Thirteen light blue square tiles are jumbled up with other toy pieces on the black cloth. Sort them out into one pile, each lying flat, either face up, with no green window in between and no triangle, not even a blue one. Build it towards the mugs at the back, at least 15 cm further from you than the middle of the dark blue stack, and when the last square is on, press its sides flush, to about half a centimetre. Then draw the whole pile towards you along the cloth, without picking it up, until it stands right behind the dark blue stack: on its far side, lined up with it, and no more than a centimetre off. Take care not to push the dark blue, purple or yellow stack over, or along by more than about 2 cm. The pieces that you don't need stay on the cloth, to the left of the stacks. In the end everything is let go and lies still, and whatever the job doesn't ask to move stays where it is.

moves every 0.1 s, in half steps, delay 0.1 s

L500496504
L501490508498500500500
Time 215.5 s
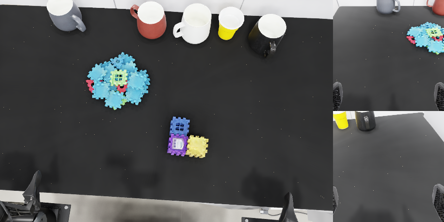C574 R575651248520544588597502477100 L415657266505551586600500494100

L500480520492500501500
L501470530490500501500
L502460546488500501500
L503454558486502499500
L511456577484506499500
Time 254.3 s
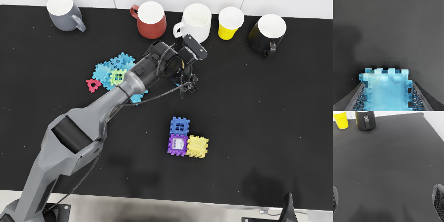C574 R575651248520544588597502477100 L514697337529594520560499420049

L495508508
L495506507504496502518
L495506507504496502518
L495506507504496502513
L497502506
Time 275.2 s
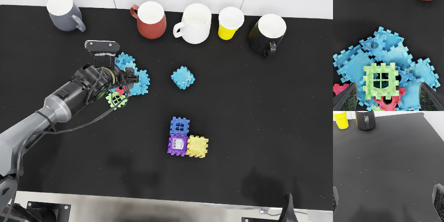C574 R575651248520544588597502477100 L465684335509587548599496490065

L486502499
L488502501
L490500501
L494500501
hold
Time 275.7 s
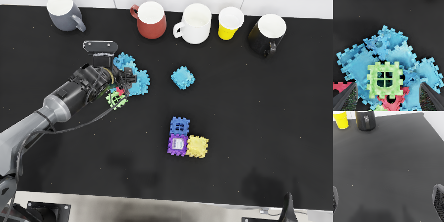C574 R575651248520544588597502477100 L463685335507588548600497492065

hold
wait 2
L499516512499500492500
L496532524499500486500
L498546526499500484500
L506558520497502484500
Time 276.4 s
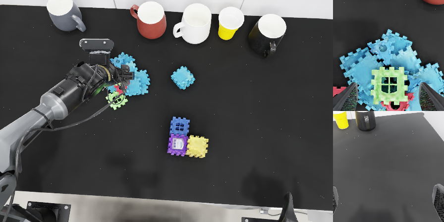C574 R575651248520544588597502477100 L461688339511587548599491494065

L509554509497502490500
L512548503499504494500
L510532499
L508520499
L506512499
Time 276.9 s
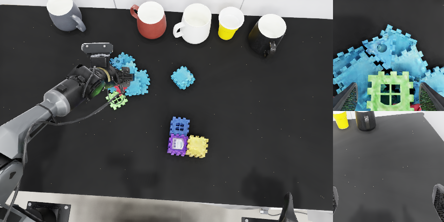C574 R575651248520544588597502477100 L462694339514587548599488493065

L506510499
L504510500
L504510500
L504510498
L502506498
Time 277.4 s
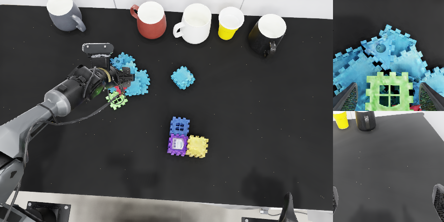C574 R575651248520544588597502477100 L463695339515587548599487492065

L502504498
hold
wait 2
L500502500
L500502500498500500476
L500502500498500500476
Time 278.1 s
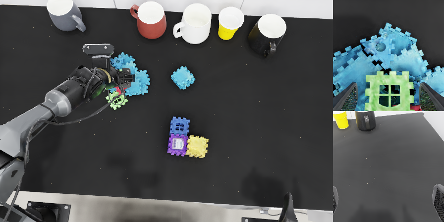C574 R575651248520544588597502477100 L463695339515587547599488492056

L500500500500500500486
L500498500500498500493
L500498500500498500493
L500500500500498500493
L498480502
L498458502
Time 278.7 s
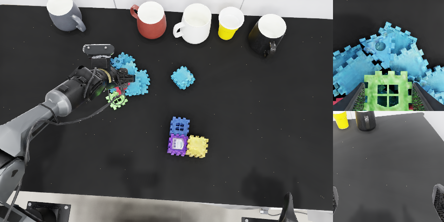C574 R575651248520544588597502477100 L463696339515587547599487492049

L466450527503502506490
L436446552507504507490
L402460577511508511490
L385474586513508515490
L387492586511510515490
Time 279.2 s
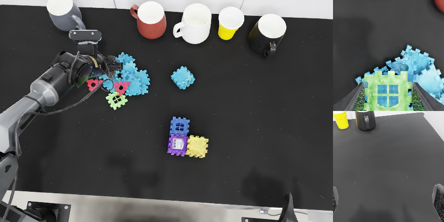C574 R575651248520544588597502477100 L449688350511586550599493491049

L395506584509510515490
L429532560509508511490
L457550542509506507490
L484550521506504501490
L495544510
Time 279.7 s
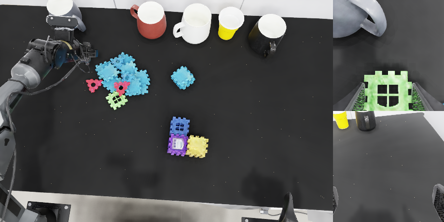C574 R575651248520544588597502477100 L434696361507585553599500487049

L500522504502502500535
L500508504502502500535
L500500502502500500525
L500498502502500500506
hold
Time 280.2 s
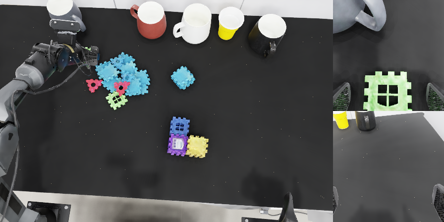C574 R575651248520544588597502477100 L434699361507585553599500486082

hold
hold
L500482500
L500462500
L531446485492502497480
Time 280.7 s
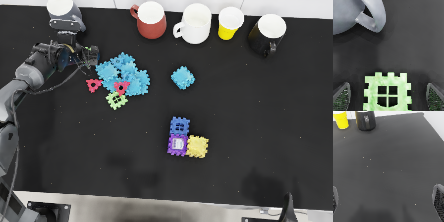C574 R575651248520544588597502477100 L434697361507585552599500486078

L564432474483504489480
L597442459475506484488
L616460450468506481500
L606474451468506483500
L592484454471504485500
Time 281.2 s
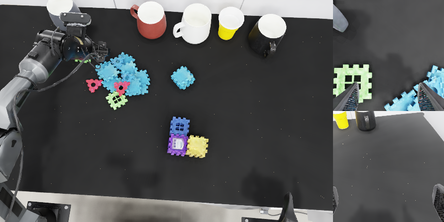C574 R575651248520544588597502477100 L452688354517591538598489483063

L567492464477502488500
L550496474483500491500
L529496483490500495500
L517496490494500497500
L510496495
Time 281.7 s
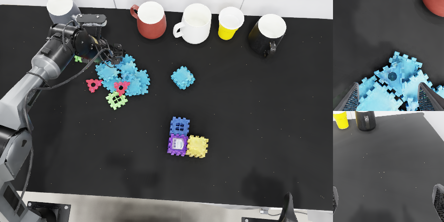C574 R575651248520544588597502477100 L458688350520593530597484484063

L510496495
L508496495
L508496495
L508496497
L506496497
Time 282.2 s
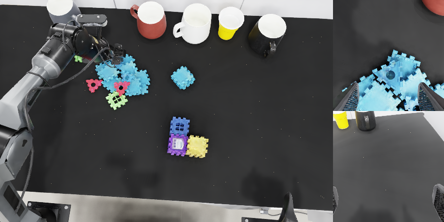C574 R575651248520544588597502477100 L459688350521593529597483484063

L504498500
hold
hold
hold
L498500496504512500500
L495500492510522499500
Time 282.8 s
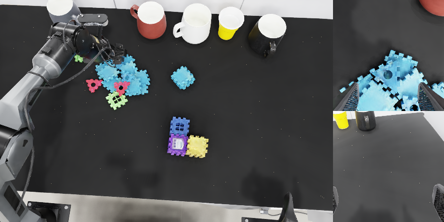C574 R575651248520544588597502477100 L460687350522593528597483484063

L491502487520544496500
L487496485528560494500
L483492485534572493500
L482492483536576493500
L485492485534568493500
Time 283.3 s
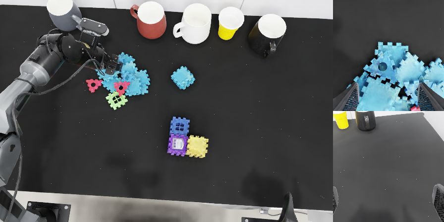C574 R575651248520544588597502477100 L458688345538588529582482445063

L485492487530558493500
L489492491522540496500
L489494493516530497500
L493496493510516499500
L493496493506510499500
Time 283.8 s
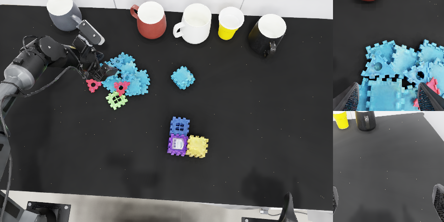C574 R575651248520544588597502477100 L457688345550582528562489422063

L493498493
L493498495
L494498497
L494498497
L494498497
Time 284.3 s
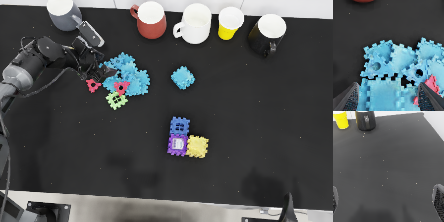C574 R575651248520544588597502477100 L457688344551581528560490421063

L496498498
hold
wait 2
L502518502496500502500
L505536506494500505500
L507550507494500505500
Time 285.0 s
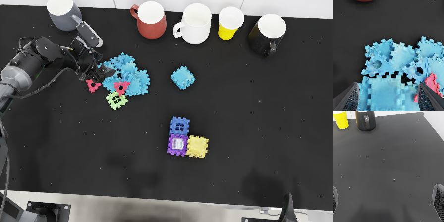C574 R575651248520544588597502477100 L456689344550582528560489421063

L507556507494500505500
L508548505
L508540503
L506528503
L506518503
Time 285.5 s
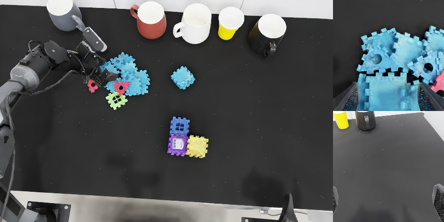C574 R575651248520544588597502477100 L457696344549583525561488421063

L506512503
L506510501
L506510501
L504510502
L504508502
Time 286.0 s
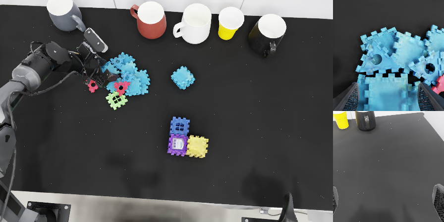C574 R575651248520544588597502477100 L457697344549583525561488421063

L502506500
hold
hold
hold
L500500500500502500479
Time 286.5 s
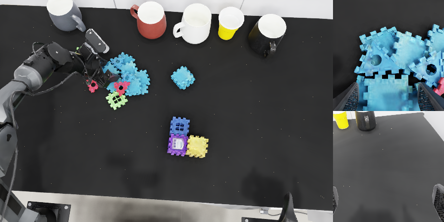C574 R575651248520544588597502477100 L458698344549584525561488421063

L500500500500500500479
L500500500500500500488
L500500500500500500493
L500500500500500500493
L500500500500500500493
L500478500
L500458500
L530440495502500502490
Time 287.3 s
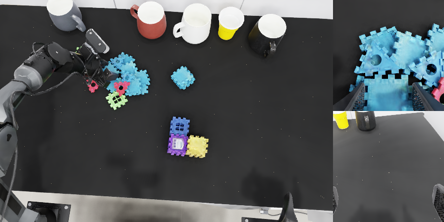C574 R575651248520544588597502477100 L458697344549584525561488421049

L560426493507500505490
L605444485511500509490
L631466480511500511490
L639482482513498511490
L635486488515496511490
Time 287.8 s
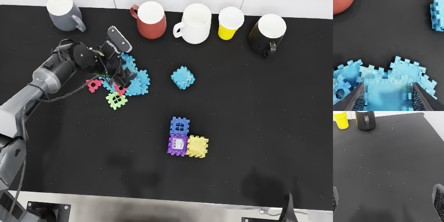C574 R575651248520544588597502477100 L479689340545585527559495420049

L614492494513494511490
L596492498513494509490
L567492504510494505490
L547490506508496503490
L523488510506496501490
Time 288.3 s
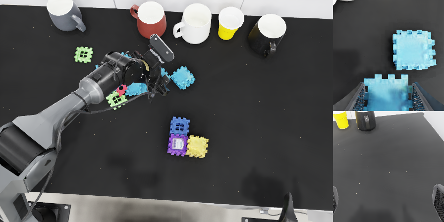C574 R575651248520544588597502477100 L498690337539586532560503420049

L509488511506498501490
L501490510
L499492508
L499492508
L501490506
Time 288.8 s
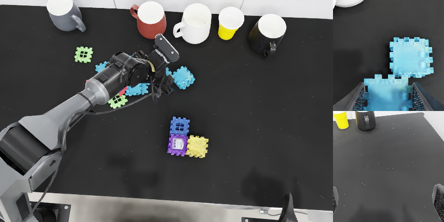C574 R575651248520544588597502477100 L499690337538586534561504421049

L499492506
L500494504
hold
hold
hold
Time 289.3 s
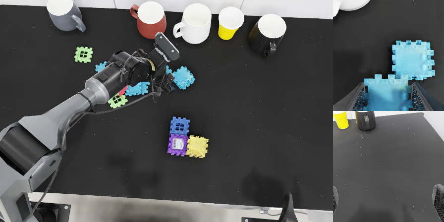C574 R575651248520544588597502477100 L499689338538586535561505421049

hold
L524502502
L549504504
L573510506
L581514505
L560518503
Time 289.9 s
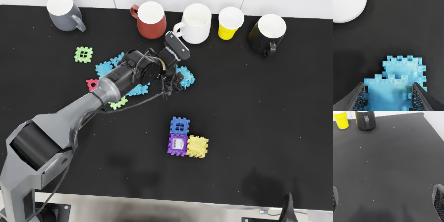C574 R575651248520544588597502477100 L511690339538585535561505421049

L536520503
L512522503
L502522504
L500514502
L500508502
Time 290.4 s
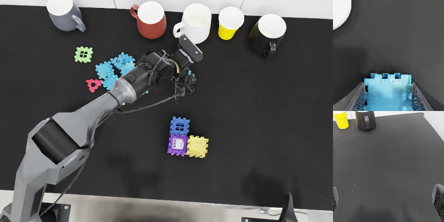C574 R575651248520544588597502477100 L514693339538586535561505421049

L500506502500498498518
L498508500500498498518
L498508500500498498513
L498506500
hold
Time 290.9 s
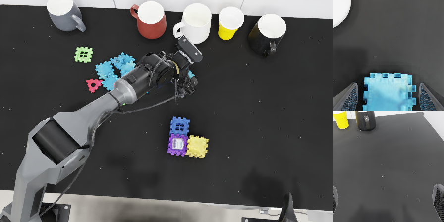C574 R575651248520544588597502477100 L514694339538586535561505421065

hold
hold
L490478503498496500500
L482458506498494500500
L431456514492474497500
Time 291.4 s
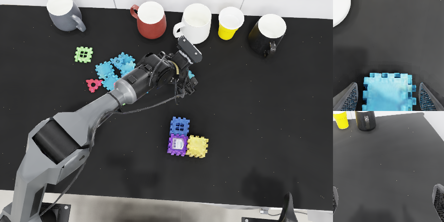C574 R575651248520544588597502477100 L513693339537586534562504422065

L386460524488456495500
L344478532483440493500
L330494535479434494500
L332498533481434492500
L338496532481436492500
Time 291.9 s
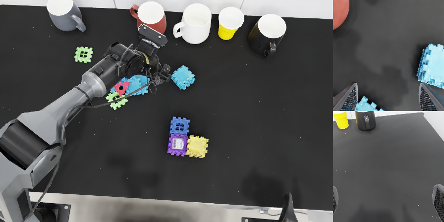C574 R575651248520544588597502477100 L482689345525589537589493455065

L360494526485446493500
L379496521485454493500
L413498512488466495500
L442498503490476497500
L472498496494486497500
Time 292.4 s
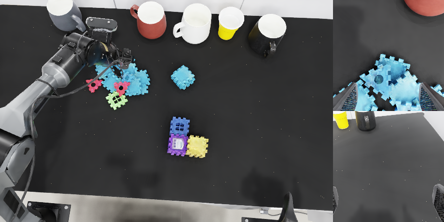C574 R575651248520544588597502477100 L461688350518591537598489481065

L488498495496494498500
L495498494
L499496494
L499496494
L499496494
L500498496
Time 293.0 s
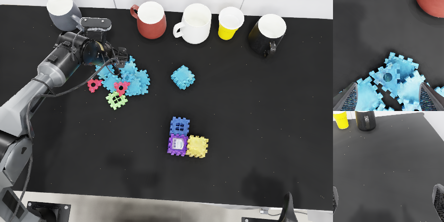C574 R575651248520544588597502477100 L460688350517591537598488483065

hold
hold
hold
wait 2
L500500502502512498500
L500500504504524498500
